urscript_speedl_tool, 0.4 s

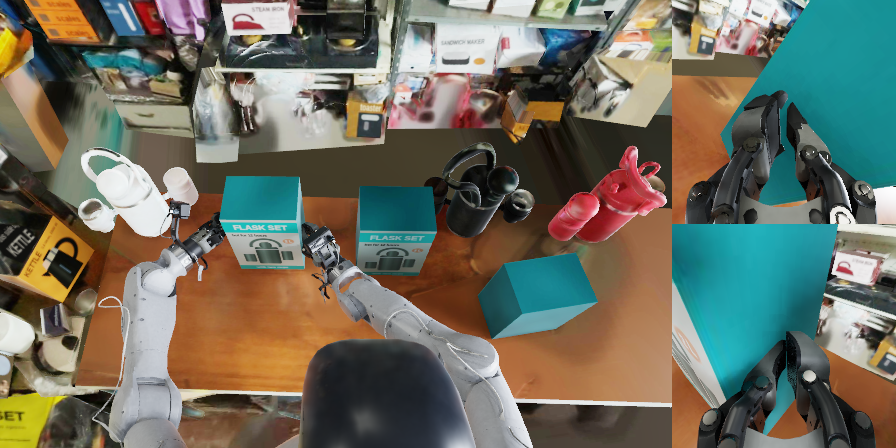R -88 1043 554, -61 -5 79, 79 -5 61, 0. L -281 1033 570, 65 14 75, 66 -59 -46, 0. Camera 1210, 0 88 47, 100 0 0

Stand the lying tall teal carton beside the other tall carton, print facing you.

speedl(in_tool([-0.032, -0.001, -0.008, -0.04, 0.01, -0.04]), a=5) # right
rq_move(255) # right
speedl(in_tool([-0.026, -0.021, 0.005, -0.06, 0.01, 0.03]), a=5) # left
rq_move(255) # left
